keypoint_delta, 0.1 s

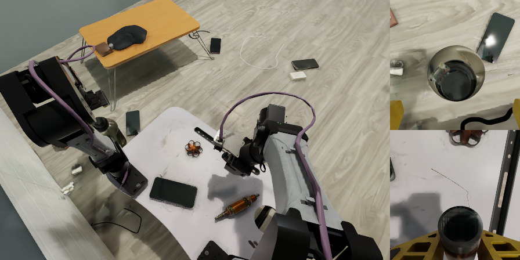R 110 570 216, -36 92 17, 47 2 88, 26. L -398 613 433, -17 96 24, 83 1 55, 93. Camera 914, 0 87 50, 100 0 0

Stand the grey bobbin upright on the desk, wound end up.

R511497497459449587439446539 L500500500503500503496500498
